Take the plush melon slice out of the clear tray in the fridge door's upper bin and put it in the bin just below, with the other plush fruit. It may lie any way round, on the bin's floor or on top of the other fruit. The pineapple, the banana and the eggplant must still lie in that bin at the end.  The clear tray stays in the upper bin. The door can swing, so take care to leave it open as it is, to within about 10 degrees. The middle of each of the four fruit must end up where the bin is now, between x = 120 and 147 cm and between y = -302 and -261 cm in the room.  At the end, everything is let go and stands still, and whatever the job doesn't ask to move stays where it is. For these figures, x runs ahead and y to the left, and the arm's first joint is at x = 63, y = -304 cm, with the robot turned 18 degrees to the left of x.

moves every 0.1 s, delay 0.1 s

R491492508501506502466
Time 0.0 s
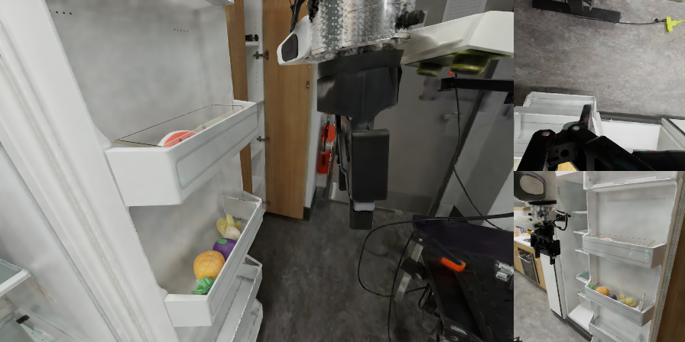C527 R528543304510599487477489403088e631430293

R481485516501513504466
R467474529502522508469
R456466538502529510478
R449463543502532511488
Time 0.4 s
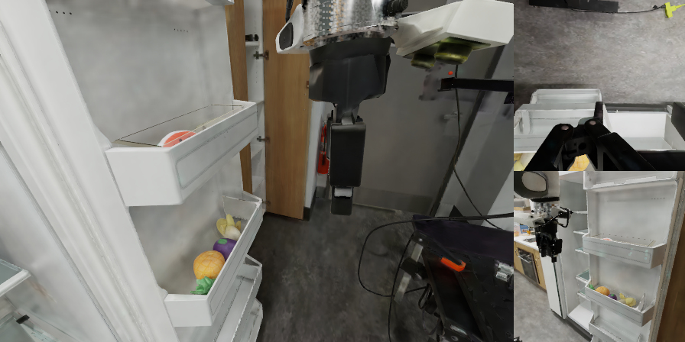C527 R522538310502599488463489408058e630430294

R446463544502534511500
R444467543502534511500
R443471543502535511500
R442475544502535511500
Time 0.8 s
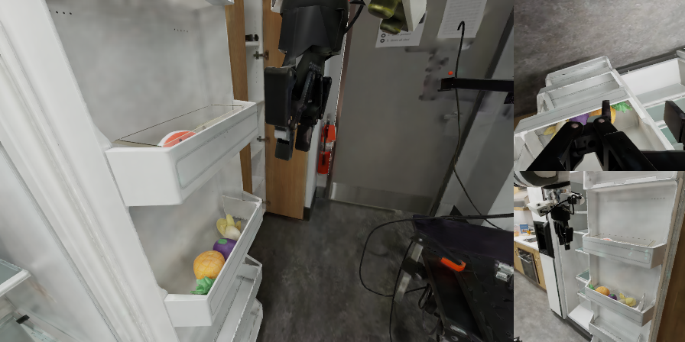C527 R505526325484598493433484427055e627430295

R442477546502535511500
R441480547503534510500
R440482548503534510500
R438486548503534511500
